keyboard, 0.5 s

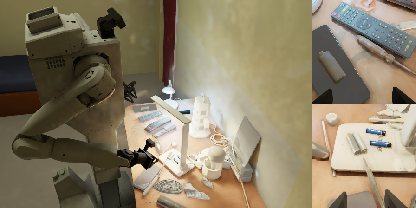R -9 1028 997, 64 55 54, 64 0 -77, 37. L -154 1031 1565, 64 72 -26, -39 1 -92, 57. Camera 1141, 0 56 83, 100 0 0

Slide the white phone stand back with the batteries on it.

R> d57 f16 s22 i6 l8
